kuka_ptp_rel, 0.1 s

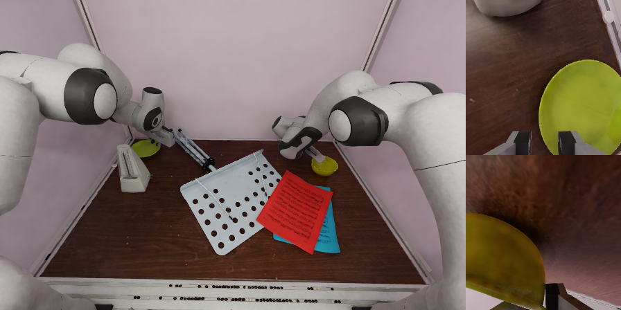R joints 20 55 -11 -85 -43 110 -18, 643 -410 42, -12 -80 -59, 96 6 -27, 5. L joints -16 45 14 -95 6 143 -123, 695 386 77, 9 23 -97, 38 89 25, 21. Camera -87 4 652, 77 0 -64, 1 -100 1

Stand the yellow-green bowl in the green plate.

R: PTP_REL {A1 0.02, A2 -0.44, A3 0.01, A4 -0.30, A5 -0.05, A6 -0.11, A7 -0.08}
R: GRIP(0.0)
L: PTP_REL {A1 0.12, A2 -0.70, A3 -0.26, A4 -0.45, A5 -0.17, A6 -0.10, A7 0.57}
L: GRIP(21.6)
